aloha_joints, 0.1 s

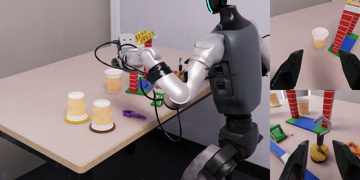R joints 9 -32 -20 -9 28 3 58, 241 -190 77, 70 69 -18, 70 -71 1, 38. L joints -8 56 39 -30 -47 61 -42, 285 196 170, 75 -56 -34, -60 -80 1, 58. Camera -489 1169 564, 55 -75 -37, -80 -60 1
[-0.147, 0.979, 0.685, -0.530, -0.823, 1.062, -0.730, 0.71, 0.158, -0.559, -0.349, -0.160, 0.496, 0.059, 1.012, 0.47]

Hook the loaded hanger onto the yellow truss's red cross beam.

[-0.147, 0.979, 0.685, -0.530, -0.823, 1.062, -0.730, 0.72, 0.101, -0.537, -0.302, -0.124, 0.458, 0.055, 0.992, 0.46]
